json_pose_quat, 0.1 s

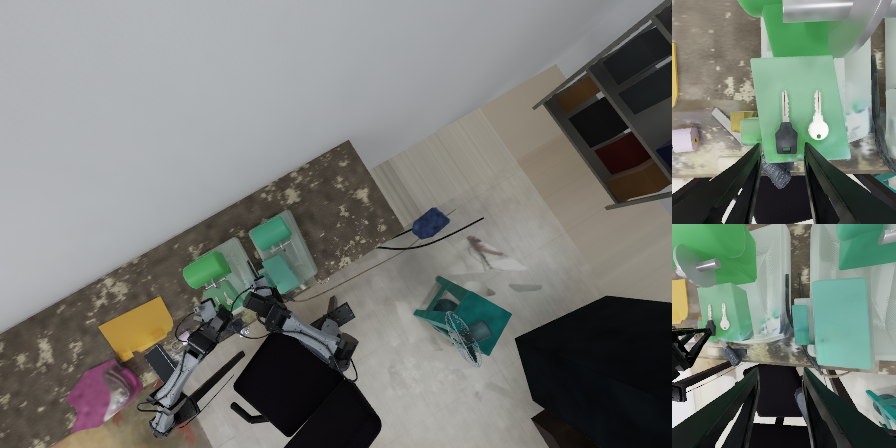R 248 -237 209, 35 25 -90, 0 -96 -27, 46. L 289 -27 142, 42 2 -91, -2 -100 -3, 45. Camera 209 -545 1419, 12 -7 -99, -51 -86 0
{"right": {"position": [0.248, -0.237, 0.209], "rotation": [0.135, -0.975, 0.024, -0.176], "gripper": 0.046}, "left": {"position": [0.289, -0.027, 0.142], "rotation": [0.012, -0.977, 0.011, -0.214], "gripper": 0.045}}

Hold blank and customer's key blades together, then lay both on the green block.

{"right": {"rotation": [0.134, -0.975, 0.025, -0.176]}, "left": {"position": [0.294, -0.027, 0.159], "rotation": [0.004, -0.973, 0.008, -0.232], "gripper": 0.046}}
